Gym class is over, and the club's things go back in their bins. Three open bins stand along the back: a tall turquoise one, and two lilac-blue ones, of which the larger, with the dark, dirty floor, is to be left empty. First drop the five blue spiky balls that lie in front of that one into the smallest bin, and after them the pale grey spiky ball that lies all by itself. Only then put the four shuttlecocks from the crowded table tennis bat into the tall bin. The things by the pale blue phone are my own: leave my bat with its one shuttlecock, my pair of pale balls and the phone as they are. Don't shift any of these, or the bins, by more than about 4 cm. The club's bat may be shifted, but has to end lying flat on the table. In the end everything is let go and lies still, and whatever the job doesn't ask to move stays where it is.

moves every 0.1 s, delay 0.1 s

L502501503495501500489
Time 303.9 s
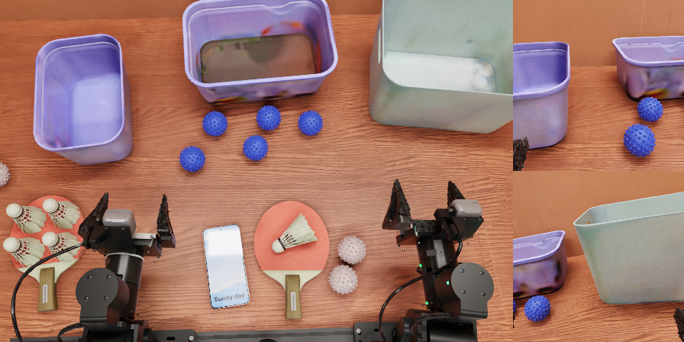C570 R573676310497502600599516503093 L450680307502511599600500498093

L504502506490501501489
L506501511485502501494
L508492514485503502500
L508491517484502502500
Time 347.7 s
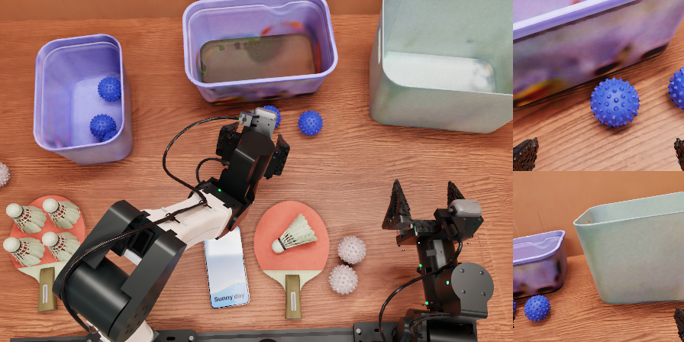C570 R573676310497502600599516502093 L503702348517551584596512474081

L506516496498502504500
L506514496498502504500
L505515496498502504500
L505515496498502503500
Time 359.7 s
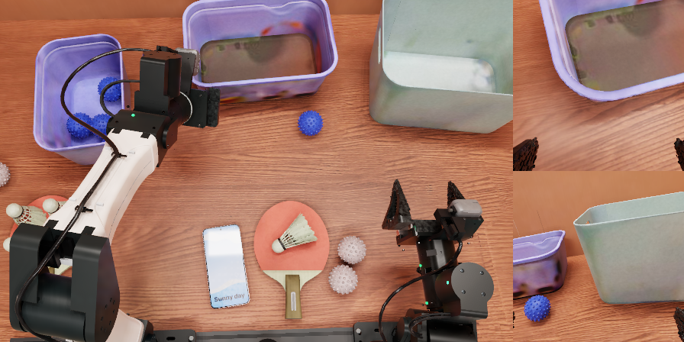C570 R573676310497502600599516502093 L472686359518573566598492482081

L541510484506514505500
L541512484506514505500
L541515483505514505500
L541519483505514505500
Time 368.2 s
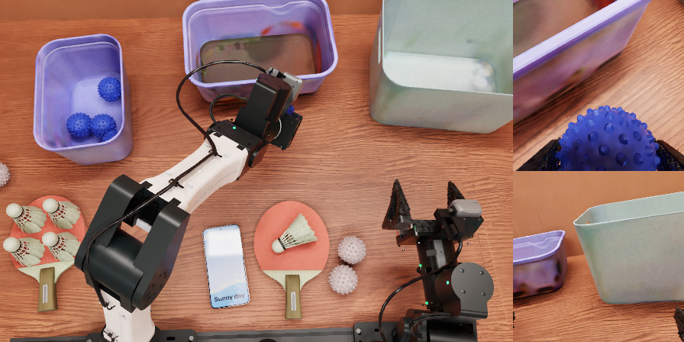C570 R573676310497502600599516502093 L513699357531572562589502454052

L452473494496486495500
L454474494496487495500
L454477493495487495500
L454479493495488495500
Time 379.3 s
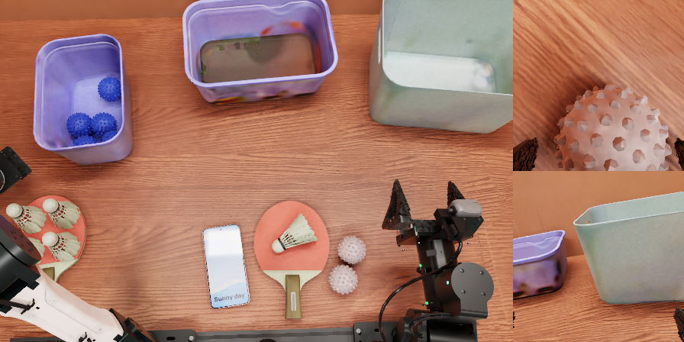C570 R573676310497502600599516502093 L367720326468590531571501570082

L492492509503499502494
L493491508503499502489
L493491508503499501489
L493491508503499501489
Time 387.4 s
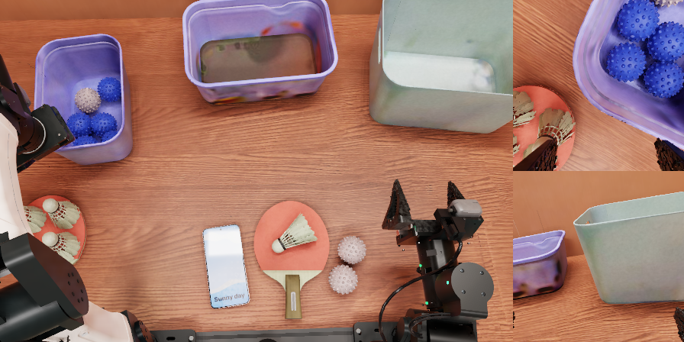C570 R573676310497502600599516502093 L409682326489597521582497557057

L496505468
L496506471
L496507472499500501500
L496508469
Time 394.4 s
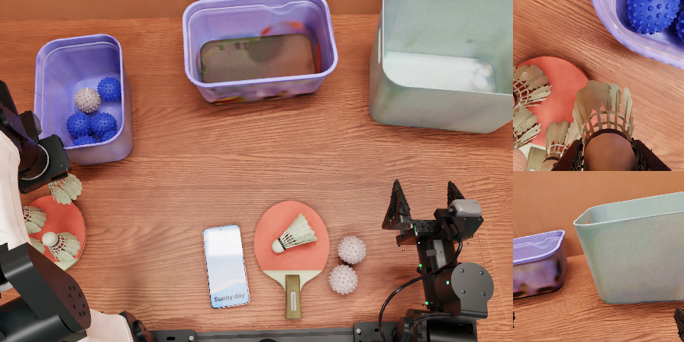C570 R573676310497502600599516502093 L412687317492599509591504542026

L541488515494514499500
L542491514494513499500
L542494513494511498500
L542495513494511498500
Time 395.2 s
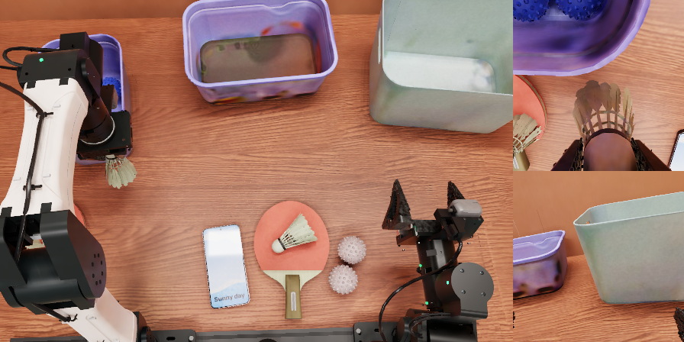C570 R573676310497502600599516502093 L439684325496600494599505514026

L545500512499510497500
L546501512500510496500
L547503511502510496500
L547504511503510495500
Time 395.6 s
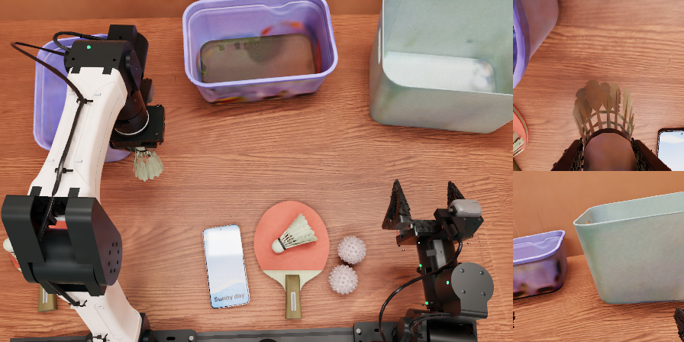C570 R573676310497502600599516502093 L451686329495600492600505502026

L548505512504510495500
L548506513505510494500
L548507513506510494500
L548507512506511494500
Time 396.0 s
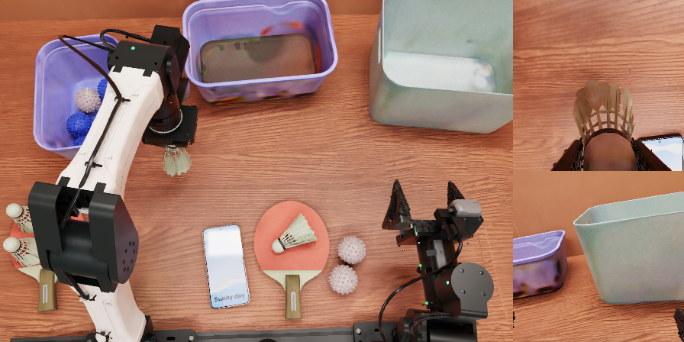C570 R573676310497502600599516502093 L464690333497600497600503491026

L548509510506511495500
L547512508505511495500
L545515506505511495500
L543519504504512496500
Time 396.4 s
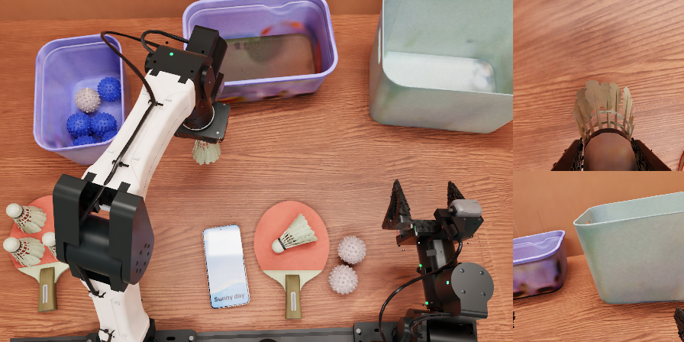C570 R573676310497502600599516502093 L478692339500600508598501480026

L530515498501509497500
L526518496501509498500
L523519498502510497500
L524520498502511498500
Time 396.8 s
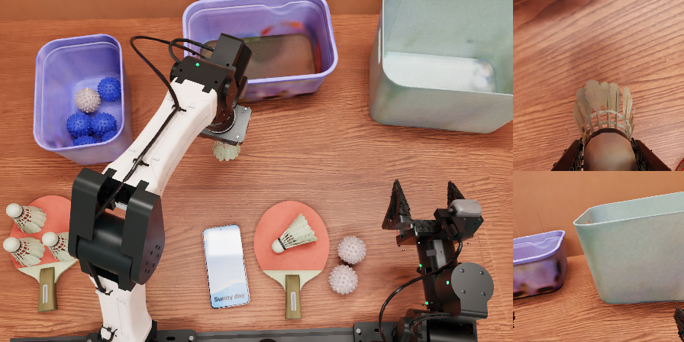C570 R573676310497502600599516502093 L487697342504599515596501473026

L518515494500509499500
L515514493499509499500
L512514495500508499500
L511515495500508499500
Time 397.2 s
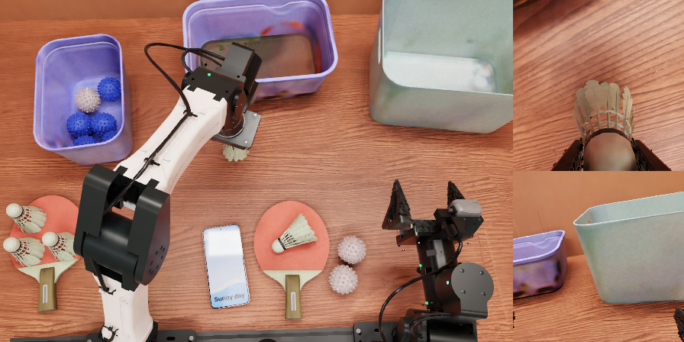C570 R573676310497502600599516502093 L490701343505598517595501469026

L511515493499508499500
L510513493499508500500
L511512494499508500500
L511512494499508499500
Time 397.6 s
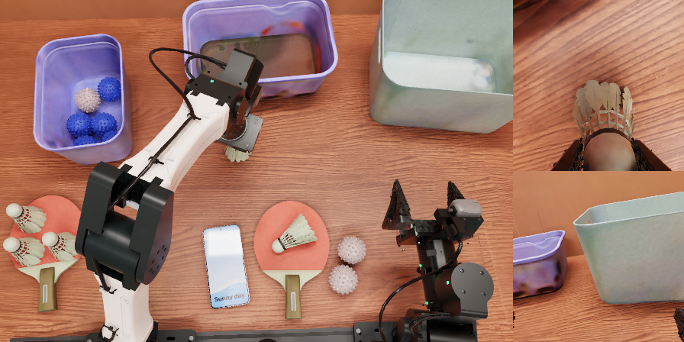C570 R573676310497502600599516502093 L492705344506598520594501465026

L510512494499508499500
L509509493499507500500
L509506492498506500500
L508505492498505499500
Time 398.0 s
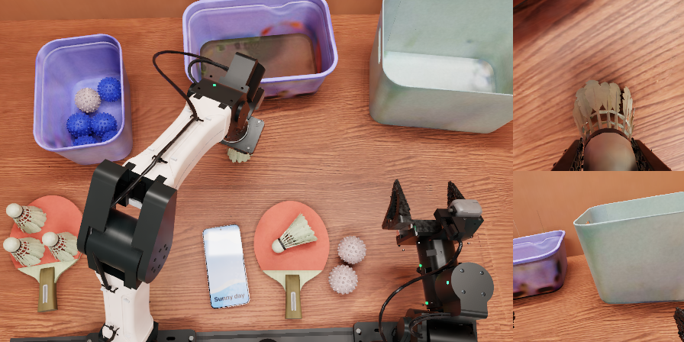C570 R573676310497502600599516502093 L492707344507598521593501463026

L508504493498505499500
L507504493498505499531
L507503494499505499531
L507504494499504499516
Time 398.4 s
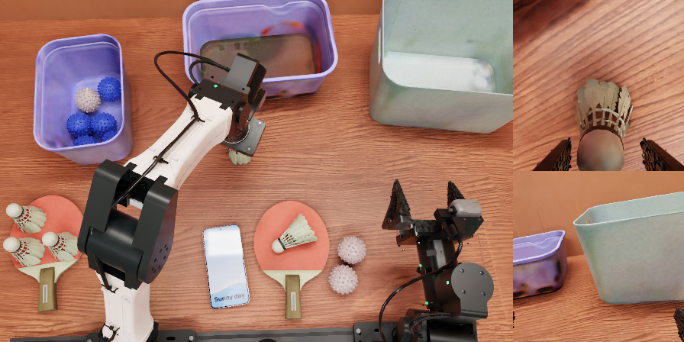C570 R573676310497502600599516502093 L493708344507598521593502462040

L505502496499503499500
L503500498
hold
hold
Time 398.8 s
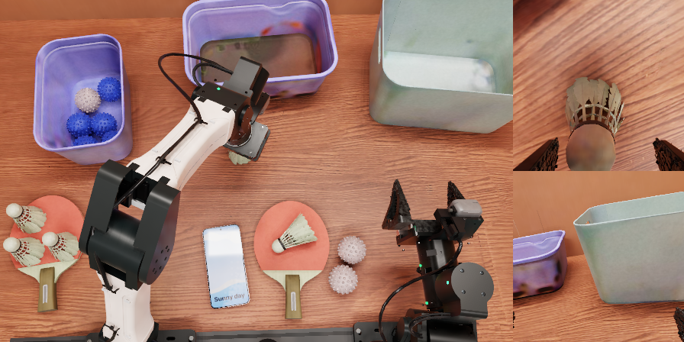C570 R573676310497502600599516502093 L494709343508598519591500459056

hold
hold
hold
R496499503496498499464 L495486496500494499500
R491499506491497498464 L491472493500489498500
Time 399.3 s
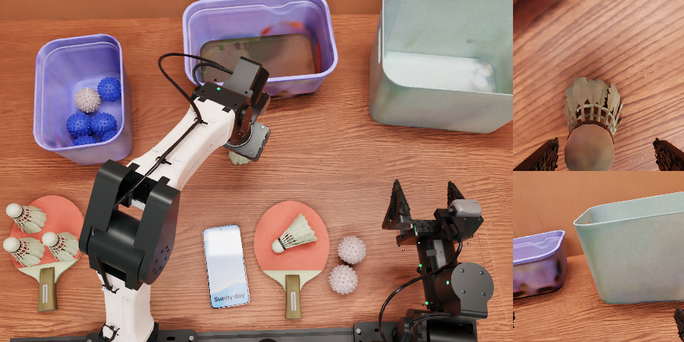C570 R573676310497502600599516502093 L495709342508598519591500458056

R492496505493497498482 L491471494501489498500
R490489506493497496500 L485463495504486497500
R488489509491496494500 L477460491504483497500
R489490509491496494500 L476466490503484498500
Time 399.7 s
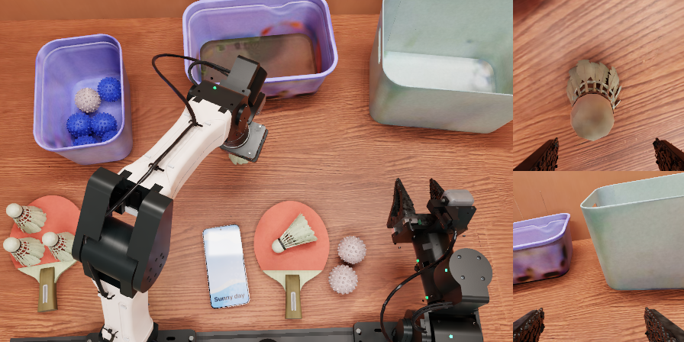C570 R569678312492515599599516506057 L493704339508598517594499465056

R487492510490496494500 L469471489503482498500
R483493511488495493500 L464477486502482499500
R478493514486493492500 L458480482501481500500
R477492515486493491500 L457479482501481500500
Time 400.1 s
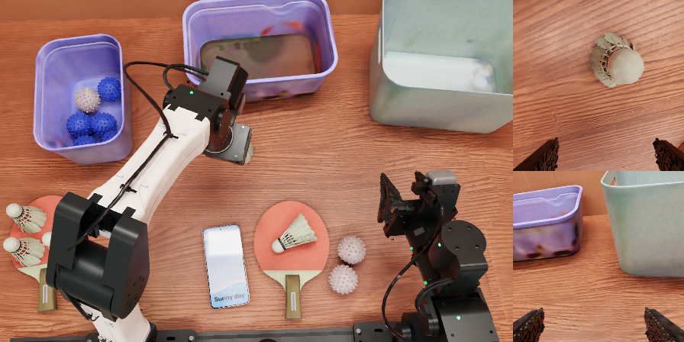C570 R563678315485531594599512512057 L485697334507598518598497478056

R475493516487493490500 L457482481502481500500
R474494516488492490500 L456484481502482500500
R473495516488492490500 L456486480501482500500
R471496516488491490500 L456487480501482501500
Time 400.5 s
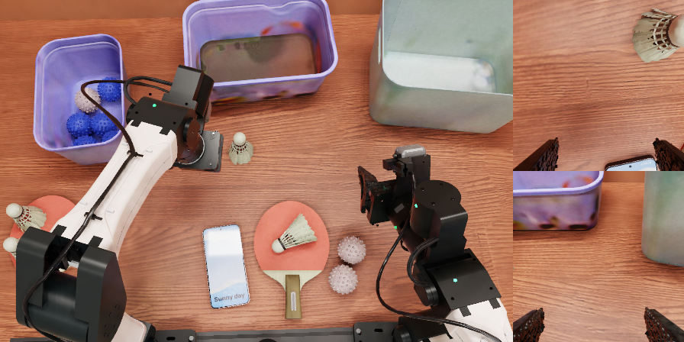C570 R553679319479551584598506520057 L473694327505598518600496494056

R469496516490490490500 L457489479501483501500
R468497516490490490500 L457490478502483501500
R468498515491490490500 L457491477502483501500
R467498516491490491500 L457491477501484502500
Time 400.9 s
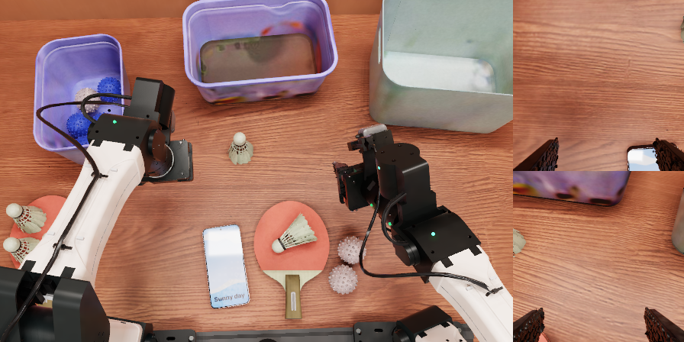C570 R543681323476567570595501531057 L460692320502598518599496510056

R468499516491490491500 L458492477501484502500
R467500516491489491500 L458493477501484502500
R466501515492489491500 L458493476501485502500
R465501514492488491500 L458493476501486503500
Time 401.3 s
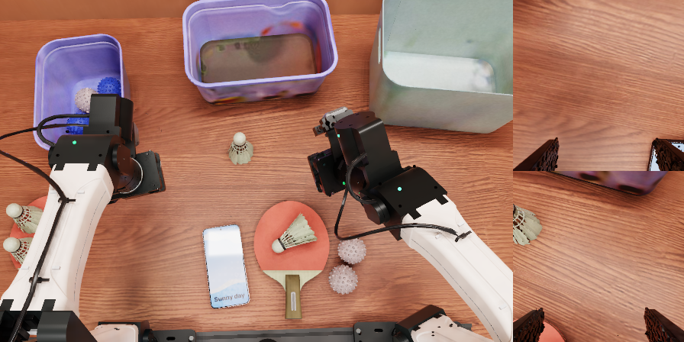C570 R532684327477579557591497542057 L448691313500598518597496526056

R465502514492488492500 L459494475501486503500
R464502515492488492500 L460495474501487503500
R463504514491487492500 L460495474500487503500
R462505513491487493500 L460495474500488503500
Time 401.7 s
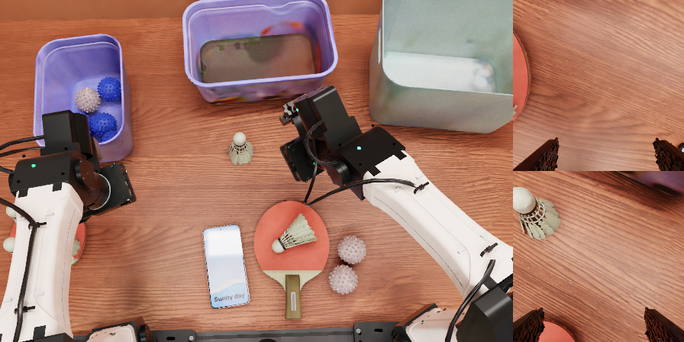C570 R522686331480588543585494552057 L435691306496598518591496541056

R462505512492487494500 L460495474500488503500
R461505511492486494500 L461496473500488503500
R472503507495490497500 L474496481500493503500
R474503507495490498500 L478496482500494503500
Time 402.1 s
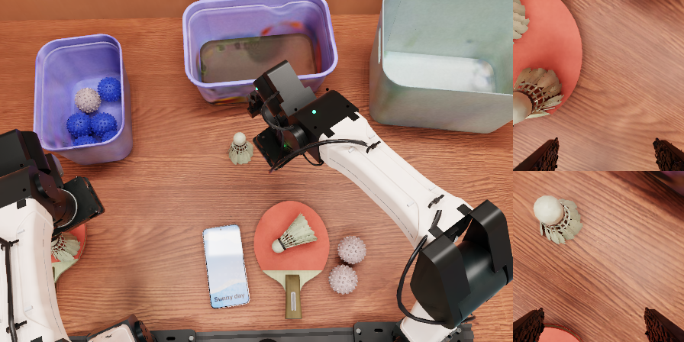C570 R511688335484594531578493562057 L423690299492598517584498554056

R476503505494491497500 L478496482500493503500
R473504507495490497500 L476496480500492502500
R479505503496492499500 L483496485500495502500
R482504502497493499500 L486496487500496502500
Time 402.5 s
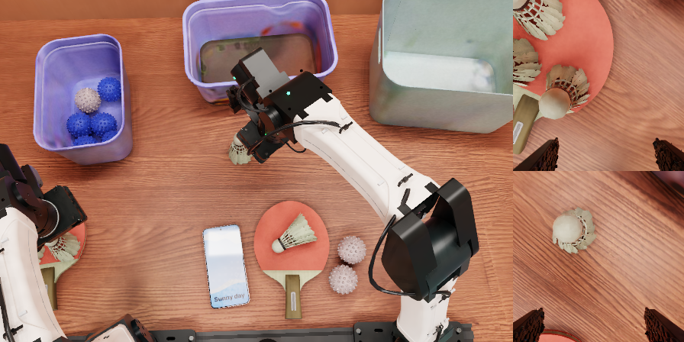C570 R505689337486596525573493568057 L416690295489598516580499560056

R484502502497494499500 L488496488500496502500
R483503503497494499500 L488496487500495502500
R484505501497494499500 L489496488500496502500
R486505501497494500500 L490496489501496502500
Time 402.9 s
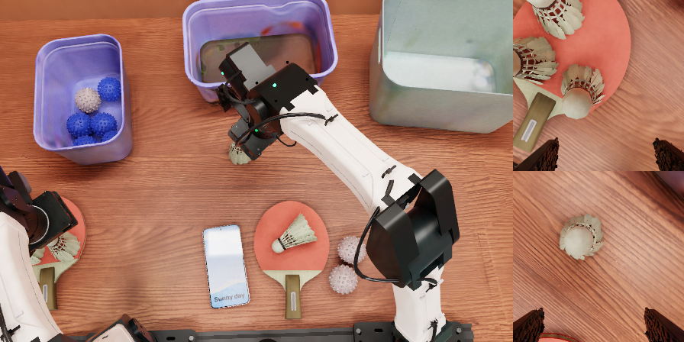C570 R502690338487597522570494571057 L412690292488598515578500563056

R487504500497495500500 L490496489501496501500
R487504500497495500500 L491496490501496501500
R486504500497495500500 L491496491501496501500
R488505499497495500500 L494496494501497501500
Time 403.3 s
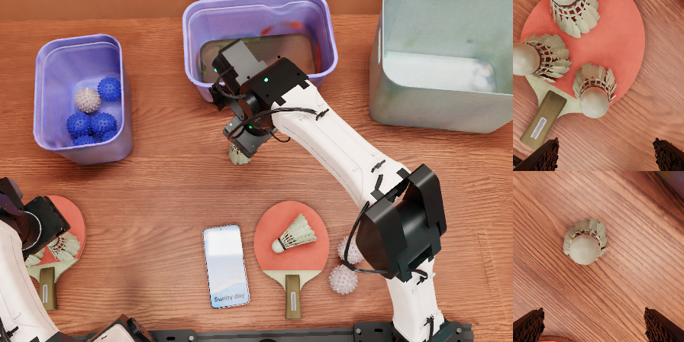C570 R499690339488597519568494573057 L410690290488598514576500565056

R491504498498496500500 L496496495
R493503498498497500500 L497496496
R494502498499497501500 L497496496
R493503498499497501500 L498496497
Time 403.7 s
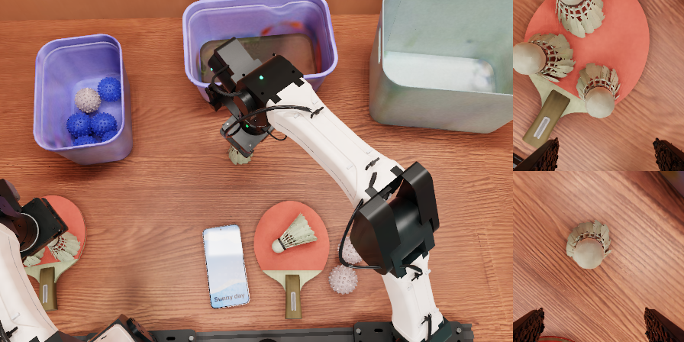C570 R498691339488598518567495574057 L409690289488598514575500566056

R494503498499497501500 L498496497
R495503498 L498496497
R496502499 L499496498
R497501501 L500498499
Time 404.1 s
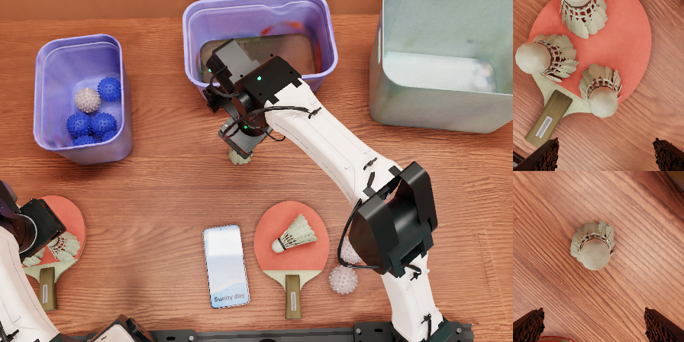C570 R498691339487598517566496575057 L408690289487598515574500567056

R498500501
hold
hold
hold
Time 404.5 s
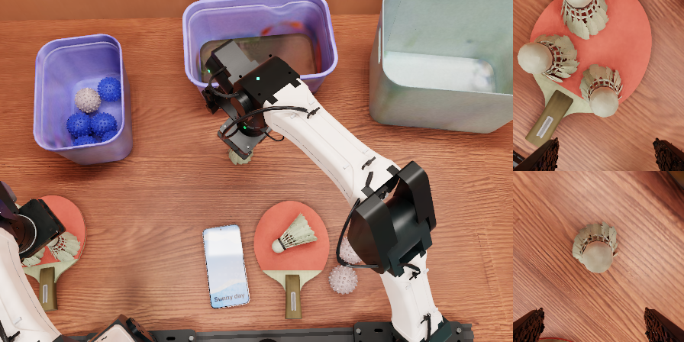C570 R497692339487598516565496576057 L408689289486598515574500567056

R496509505 L499511500
R492520508 L499522501
R492529508 L499530500
R495530504 L499529500
R498526501498500498500 L499526501
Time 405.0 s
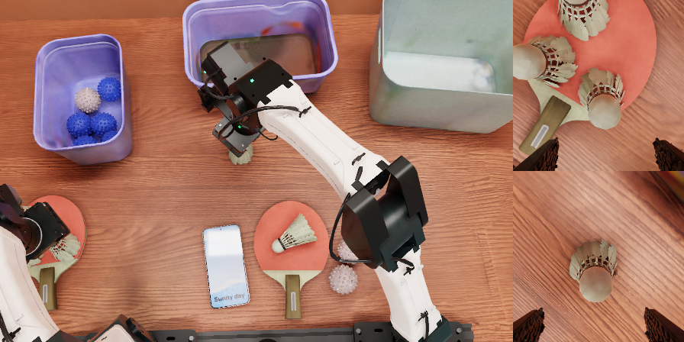C570 R494697342485597518565496576057 L408695289485598516574500567056

R502519498497500498500 L500519500
R504520496497501497500 L500517500
R504521496497501497500 L499516501
R505521495497501497500 L499517501
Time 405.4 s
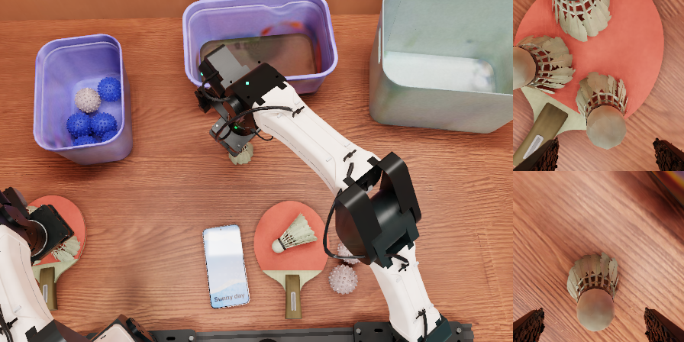C570 R492700344484597519565496576057 L408699290486598516574500567056

R506522495496501496500 L500516500
R506521495496501497500 L499515500
R505521496497501497500 L499515500
R505520495497501497500 L499515500
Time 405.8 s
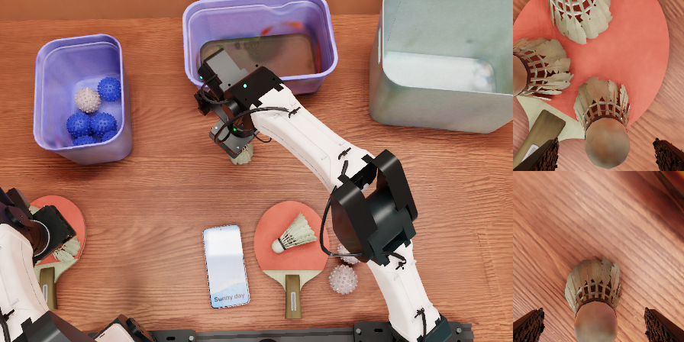C570 R491704344484597519565496576057 L407703290485598516574500567056

R506517494497501497500 L500512499
R507515493497501497495 L501509499498500499495
R507513493497501497495 L501507499499500500495
R507512493497501497492 L500507499499500500492
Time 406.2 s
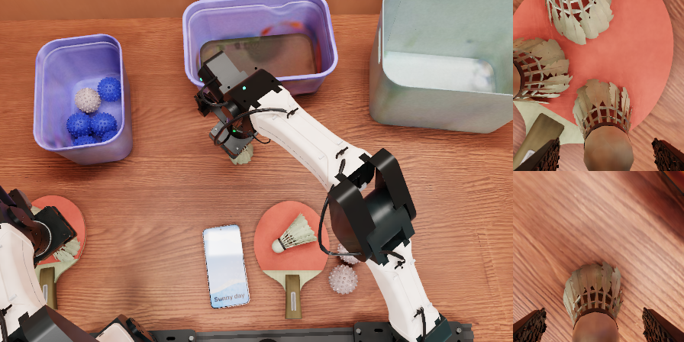C570 R491705345484597519565496576055 L407704290486598516574500567054

R507510494497501497492 L500507499498500499492
R507511494497501497492 L500506500499500500492
R506508495498501498492 L500505499499500500492
R504506497498501498492 L500503499499500500492
